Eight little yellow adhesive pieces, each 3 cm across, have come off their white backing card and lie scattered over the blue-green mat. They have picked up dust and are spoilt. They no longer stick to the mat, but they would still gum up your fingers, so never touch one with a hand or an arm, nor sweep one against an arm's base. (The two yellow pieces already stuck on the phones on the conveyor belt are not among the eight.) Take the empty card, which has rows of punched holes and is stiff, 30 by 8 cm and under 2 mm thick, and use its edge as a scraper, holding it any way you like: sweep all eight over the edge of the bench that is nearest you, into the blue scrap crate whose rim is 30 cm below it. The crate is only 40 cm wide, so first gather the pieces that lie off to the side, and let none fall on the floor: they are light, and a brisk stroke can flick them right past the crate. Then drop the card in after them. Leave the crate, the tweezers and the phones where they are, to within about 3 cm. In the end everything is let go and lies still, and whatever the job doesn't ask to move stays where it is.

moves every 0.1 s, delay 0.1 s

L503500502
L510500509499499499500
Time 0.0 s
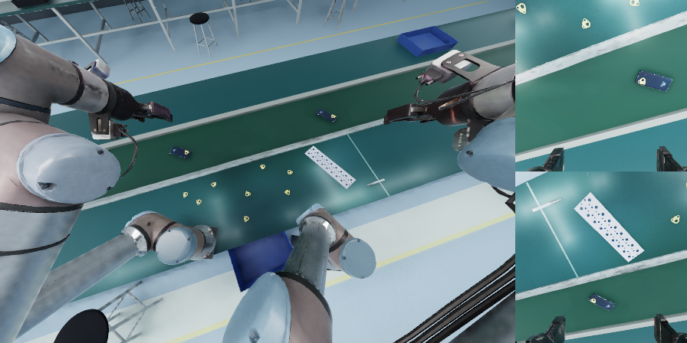C568 R597584324508586550400506505088 L415589334503589546400501505088

L523500519497497497500
L539501531496495495500
L557502544494493493500
L577507554492491491500
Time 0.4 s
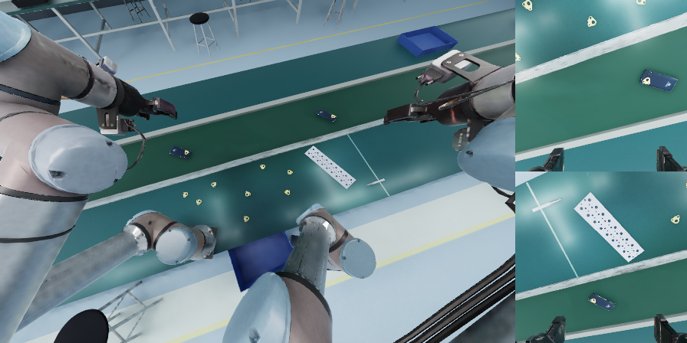C568 R597584324508586550400506505088 L420590338504590544400503503088

L597513562490489490500
L616521567488487490500
L595519552490489492500
L609527552489488493500
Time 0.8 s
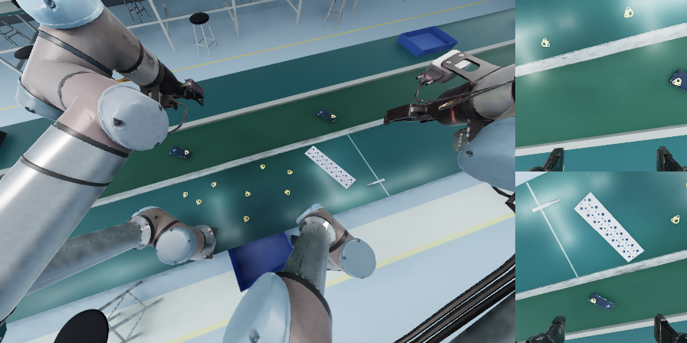C568 R597584324508586550400506505088 L440592353508592538401511494088

L625538550487487493500
L603532539490489495500
L623545538488487495500
L592535526492490496500
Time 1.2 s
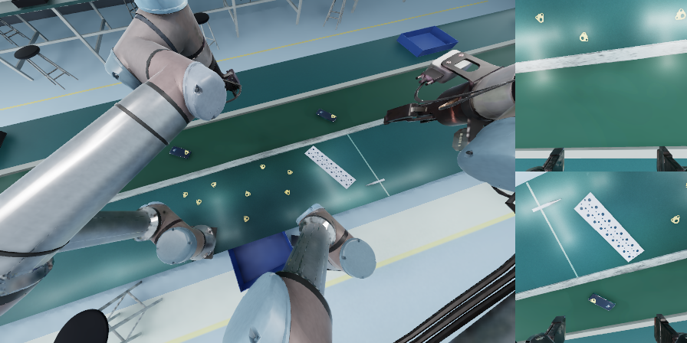C568 R597584324508586550400506505088 L467600365510595529403515482088

L615550524490488496500
L636566519488485497500
L614557514490488498500
L632573507489486499500
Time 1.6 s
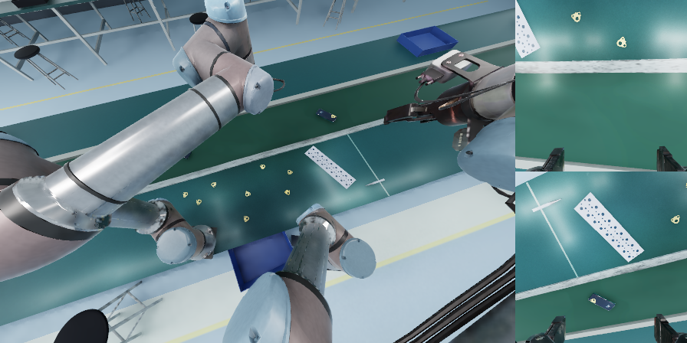C568 R597584324508586550400506505088 L493611372510597522406517471088

L597556502492490499500
L615573494490487500500
L586556493493490500500
L605575484491488501500
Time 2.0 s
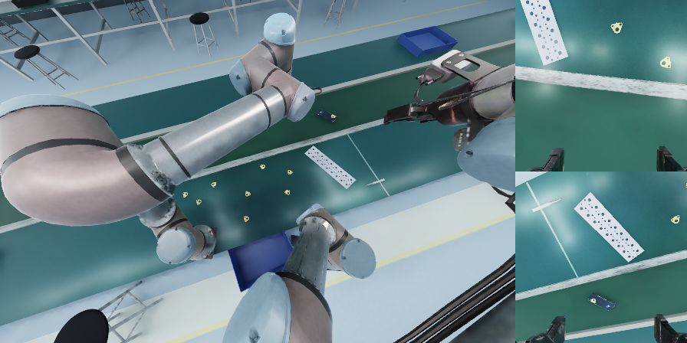C568 R597584324508586550400506505088 L521627374509598515409515460088

L618591474491486502500
L597576477492488502500
L604588467492487503500
L574566474494491502500
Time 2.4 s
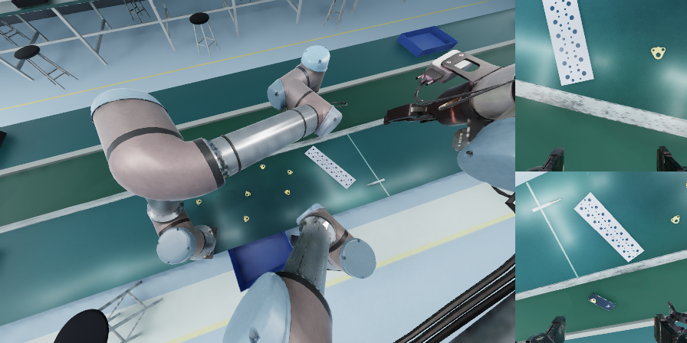C568 R597584324508586550400506505088 L546645371507599509414511450088

L580577466494489503500
L582584459494489504500
L565568466495491503500
L564572461495491503500
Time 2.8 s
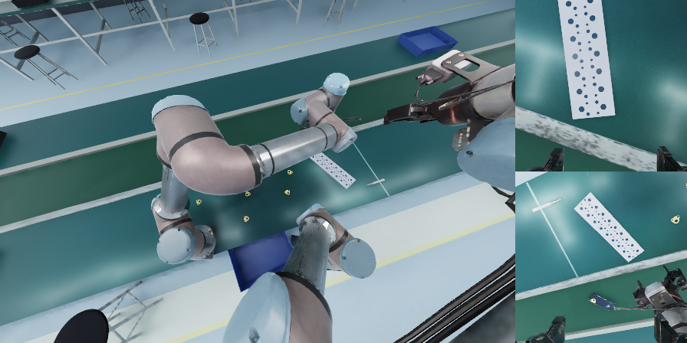C568 R597584324508586550400506505088 L566664363504600504419506442088

L557569461496491503500
L550564463497492503500
L540551470497493503500
L526535479498496502500
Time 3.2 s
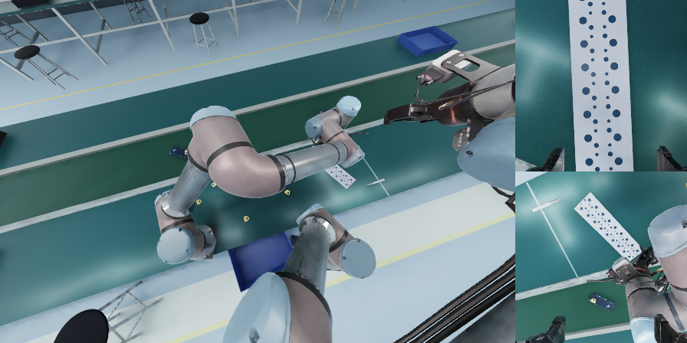C568 R597584324508586550400506505088 L580680355501600501423501436088

L516521488
L508511493
L505506497
L503503498
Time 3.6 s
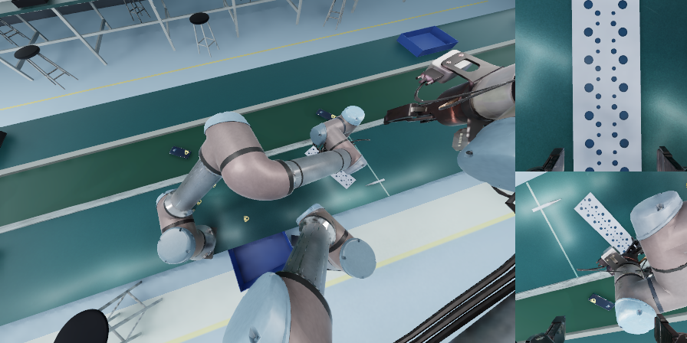C568 R597584324508586550400506505088 L585687351500600499425499434088

L502501499
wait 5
L499504501
L499507502
L498510502500499500500
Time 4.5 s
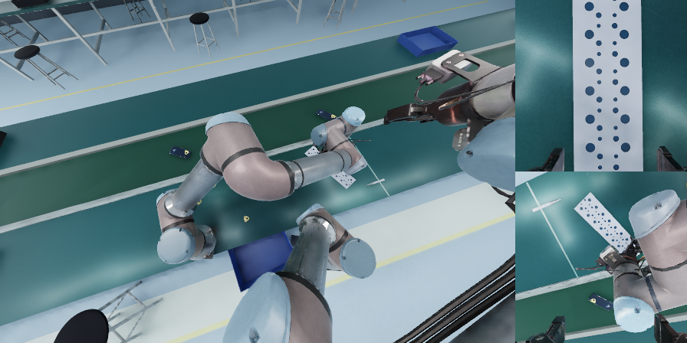C568 R597584324508586550400506505088 L585687351500600499425499434088

L498512502
L497512502
L497512502
L497511502
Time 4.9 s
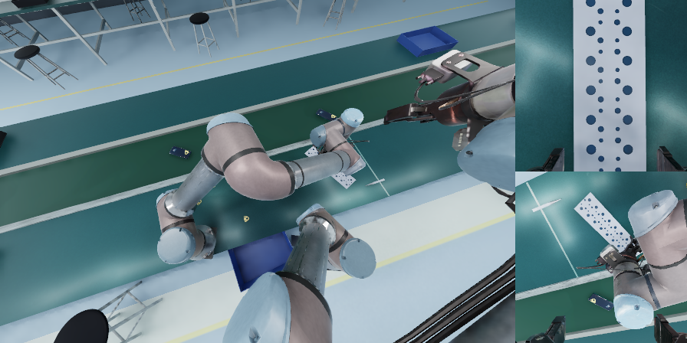C568 R597584324508586550400506505088 L585689351500600499425500434088

L497510502
L497509502
L497509502
L497508502500499500500
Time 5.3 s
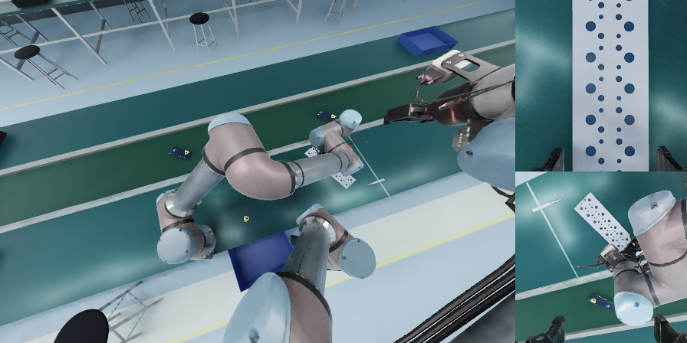C568 R597584324508586550400506505088 L585691352500600499425500434088

L497507501
L497507501
L498506501
L498506501
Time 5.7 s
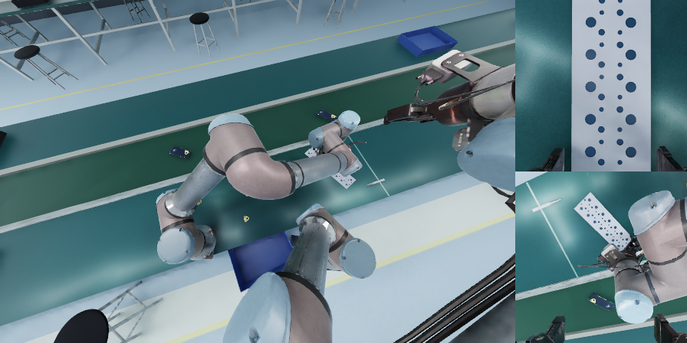C568 R597584324508586550400506505088 L585693352500600499426500433088

L498506501
L498505501
L498505501
L498505501
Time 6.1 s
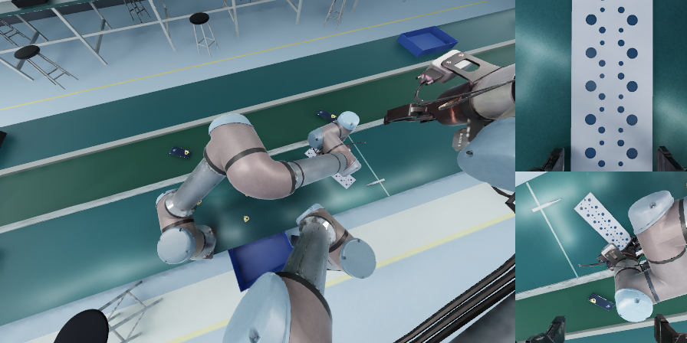C568 R597584324508586550400506505088 L585694352501600499426500433088

L498505500
L498505500
L498506500
L498506500
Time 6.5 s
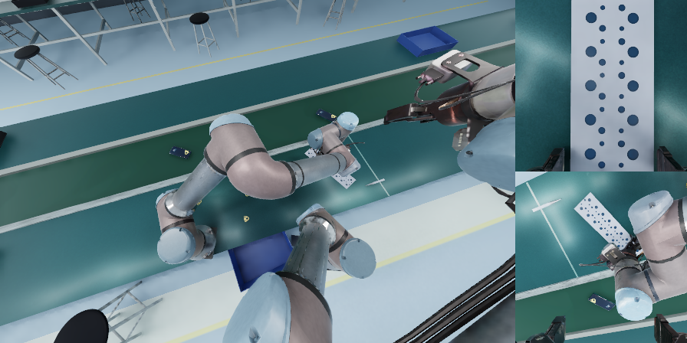C568 R597584324508586550400506505088 L585695352501600499426500433088

L498505500
L498504500
L498503500
L498502500
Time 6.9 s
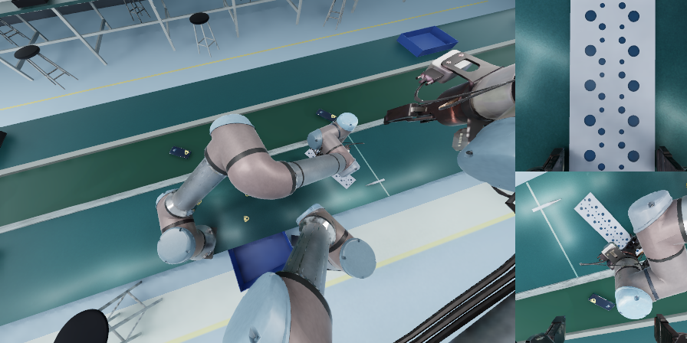C568 R597584324508586550400506505088 L585696352501600499426500433088

L498501500
L499501501
hold
hold
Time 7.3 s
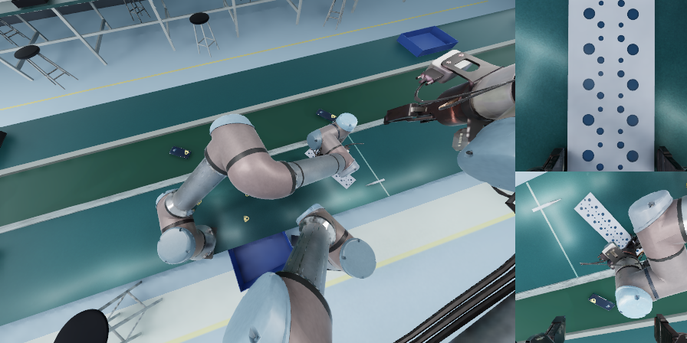C568 R597584324508586550400506505088 L584696352500600499426500433088

L500500500
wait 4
L500499500500500500480
L501499500500500500480
L501499500500500500479
hold
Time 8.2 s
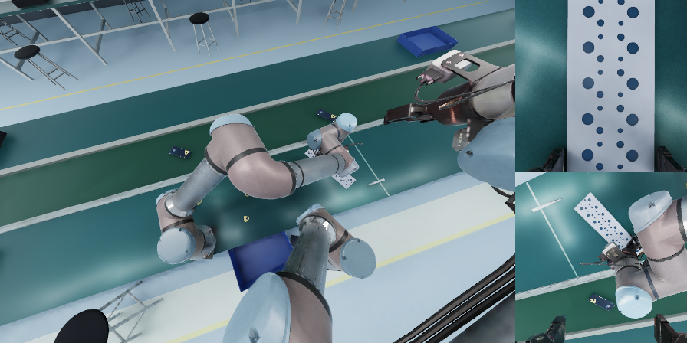C568 R597584324508586550400506505088 L584696352500600499426500433084

L500500499500499500487
L500500500500500500487
L500495500500500500487
L500489500
L500483500
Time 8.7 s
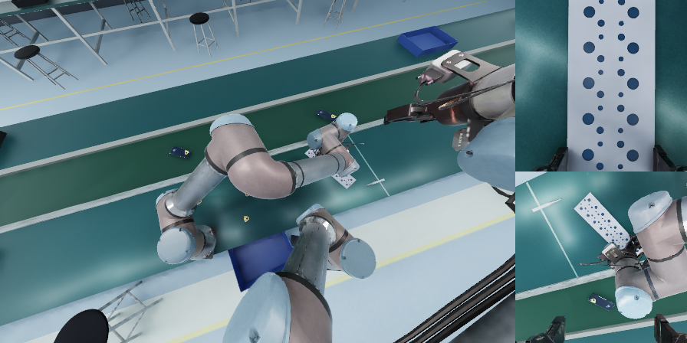C568 R597584324508586550400506505088 L584696352500600499426499433081

L500481500
L501484500
L500489500
L501493500
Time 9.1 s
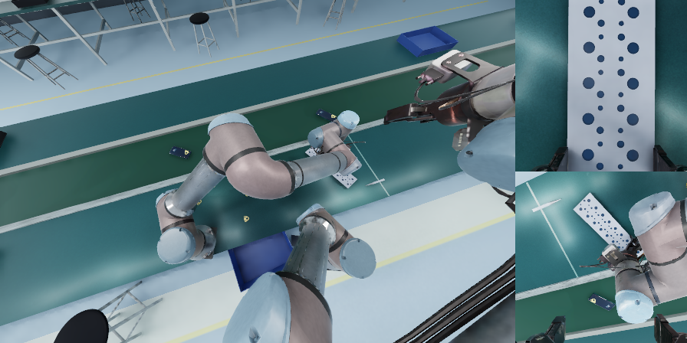C568 R597584324508586550400506505088 L584693352500600499426499433081

L501495500
L501496500
L500497500
L500498500
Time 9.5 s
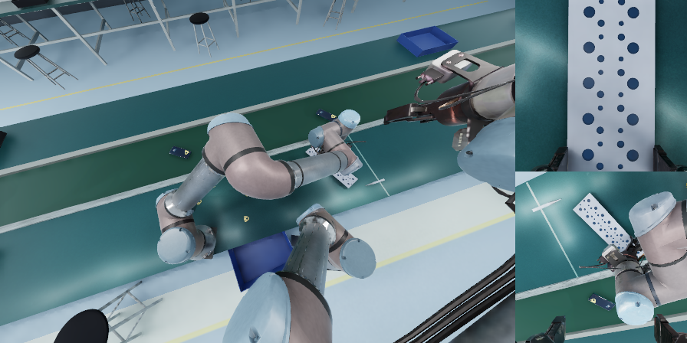C568 R597584324508586550400506505088 L584692352500600499426499433081

hold
hold
hold
hold
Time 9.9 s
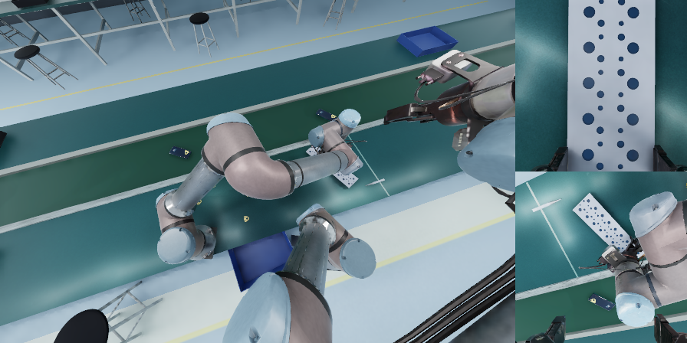C568 R597584324508586550400506505088 L584691352500600499426500433081

L497499502
L491494506500501497490
L481486512500502493490
L467476520499504489490
L452466525500506484490
L437456529501508480490
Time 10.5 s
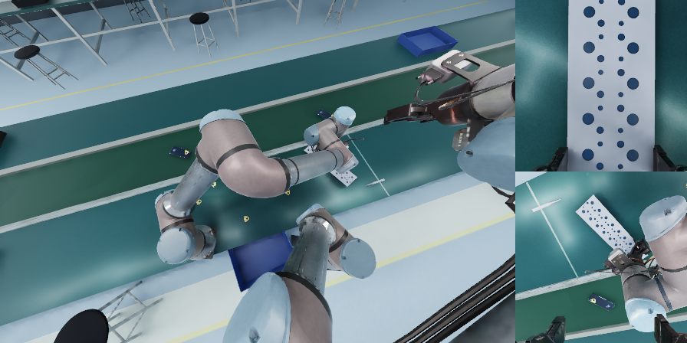C568 R597584324508586550400506505088 L580688354505600499425503434081

L422449529503509477490
L408443526505511474490
L396439519508512472490
L387438511511513471490
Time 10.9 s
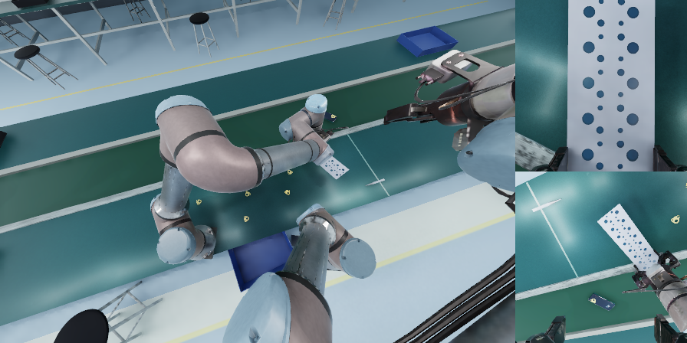C568 R597584324508586550400506505088 L563676361523597500422519440081

L411453505510510478490
L408454497512511478490
L406455488515511479490
L399455480518512478490
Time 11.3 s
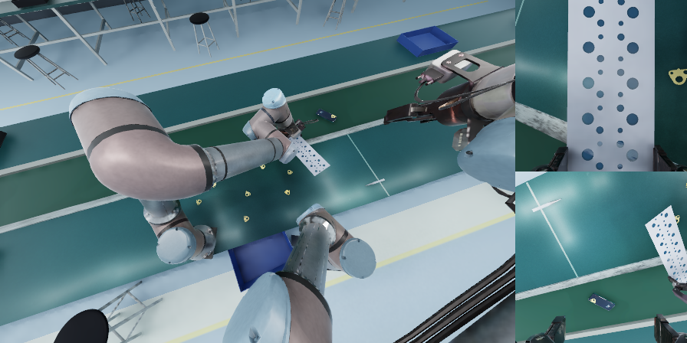C568 R597584324508586550400506505088 L539663362543590505423540451081

L397456473520512479490
L402460468520511481490
L413466466519509484490
L428474468517507487490
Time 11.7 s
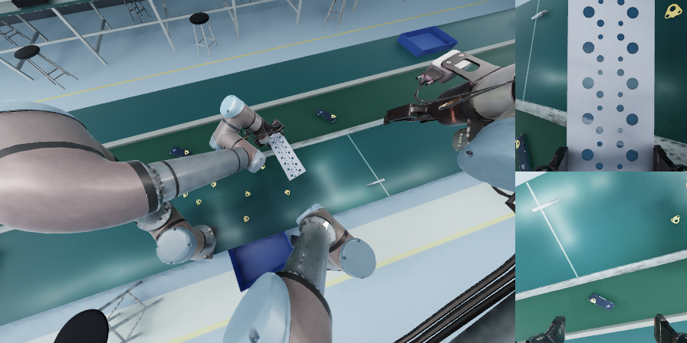C568 R597584324508586550400506505088 L515652356559579514428560466081

L448482474513505491490
L466489483508503494490
L481494490505502497490
L490497495502501498490
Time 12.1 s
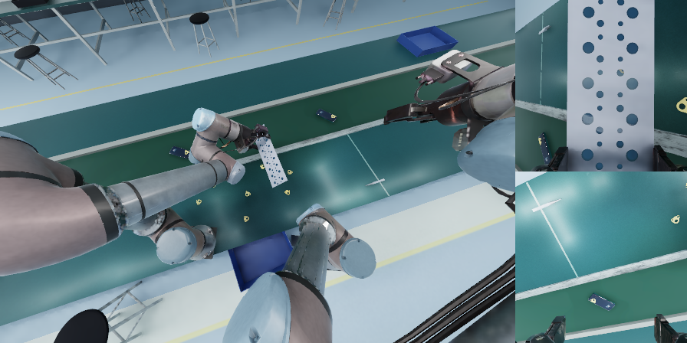C568 R597584324508586550400506505088 L501647349567572520432569477081

L495499498
L498500499
hold
hold
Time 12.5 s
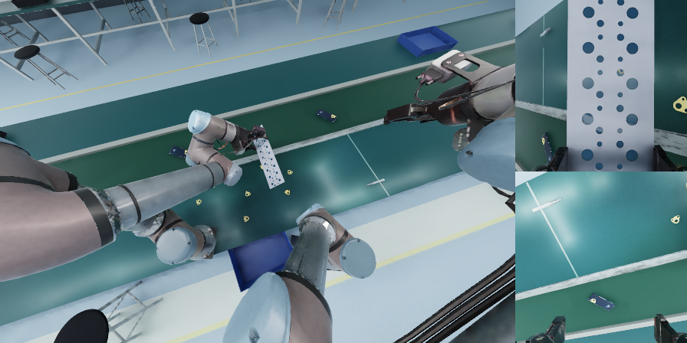C568 R597584324508586550400506505088 L500647348568571520432571479081

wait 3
R495504505499498502500
R482517517498494508500
R459535533495488516500
R430556548491481525500
R396577556485475534500
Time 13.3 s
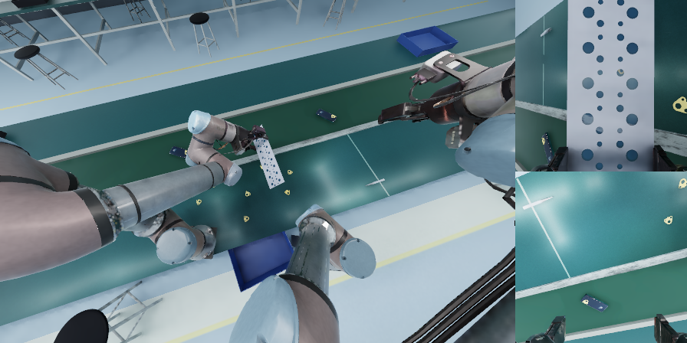C568 R593588328500587549400500500088 L499647348568571520432571479081

R410565545487479528500
R385576540481477532500
R412556525485483523500
R387569518480480526500
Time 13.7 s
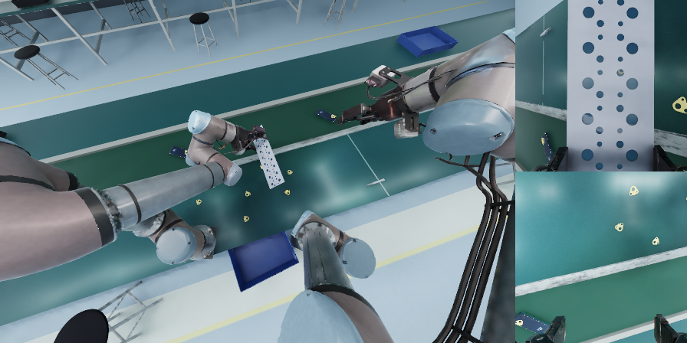C568 R569604339470589535405475483088 L499647348568571520432571479081

R413552510484485519500
R388565502478482523500
R373572489473481523500
R395559488478485519500
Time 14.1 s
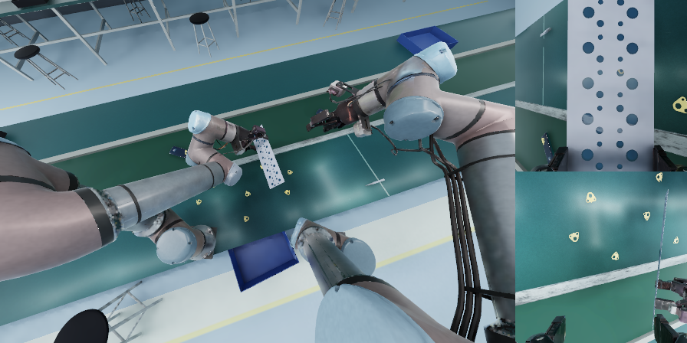C568 R545619342450585516415454475088 L499647348568571520432571479081

R391560477475485518500
R401554472477487515500
R418545472480489511500
R442532478486492508500
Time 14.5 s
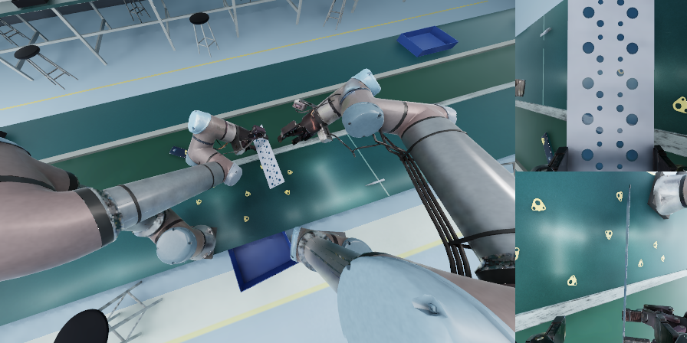C568 R519633337437577491426437476088 L499647348568571520432571479081

R464520485491495504500
R481511492495497502500
R491506496497499501500
R496503498
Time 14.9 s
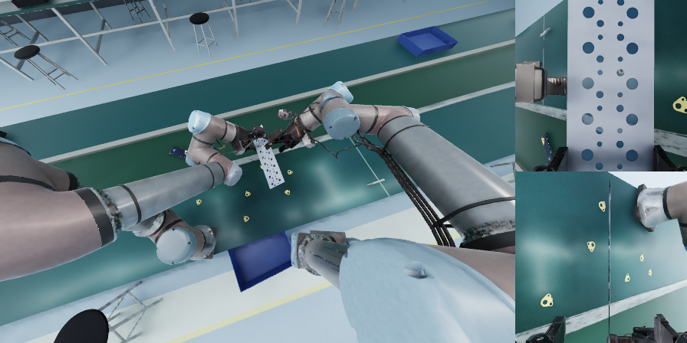C568 R508639333434573481430432478088 L499647348568571520432571479081

R498501499
hold
hold
hold
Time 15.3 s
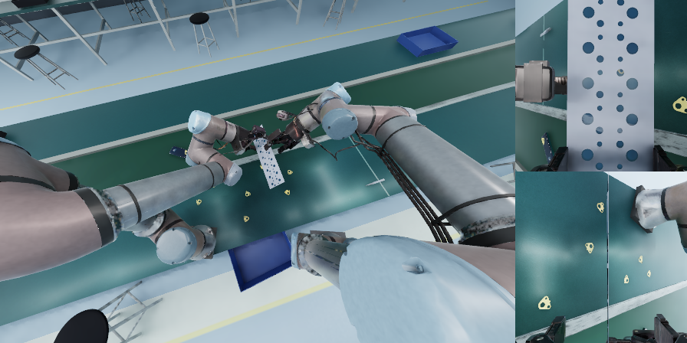C568 R507640332434572480431431479088 L499647348568571520432571479081

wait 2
R501500500501500500478
R501500500501500500478
R501501500501500500460
R501501500501500500460
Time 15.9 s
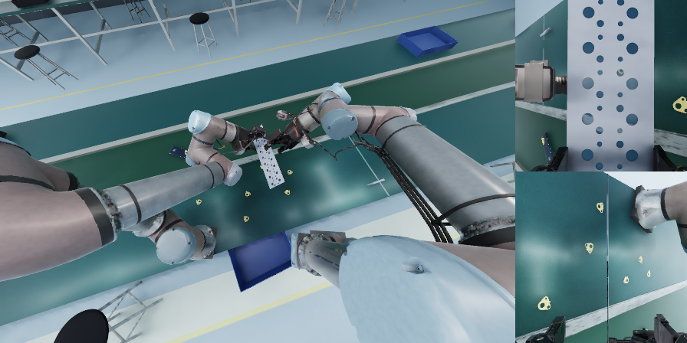C568 R507640332434572480431431479083 L499647348568571520432571479081

R500501500500500500460
R500501500500500500460
R500500500500500500460
R500500500500500500460
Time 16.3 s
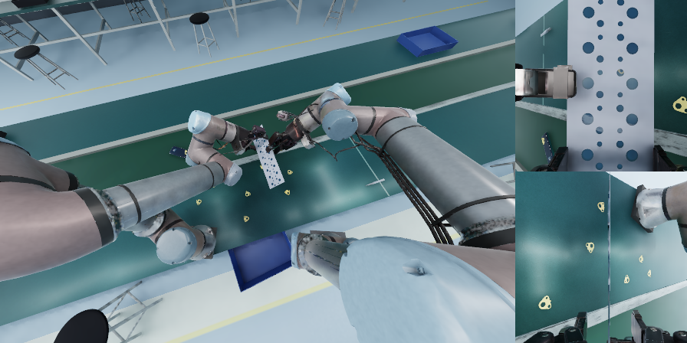C568 R507640332434572480431431478045 L499647348568571520432571479081

R500500499500500500460
R500500499500500500470
R500500499500500500480
R500500500500500500489
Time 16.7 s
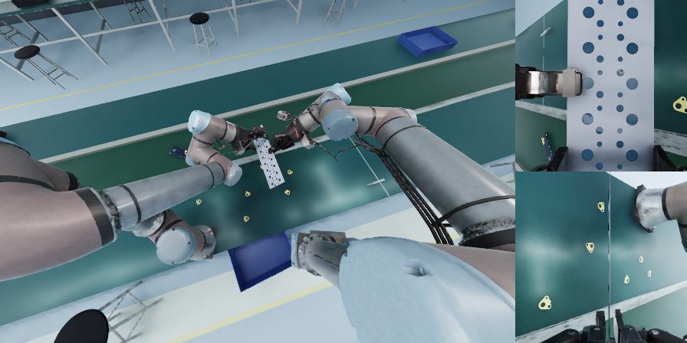C568 R507640332434572480431431478005 L500647348568571520432571479081

hold
hold
hold
L499500500500500500514
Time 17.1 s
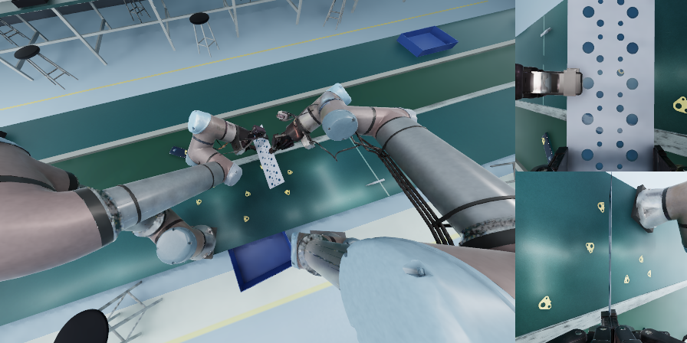C568 R507640332434572480431431478002 L500647348568571520432571479081

L499499500500500500507
L495495499500500500507
L492491498500500500507
L492492498500500500507
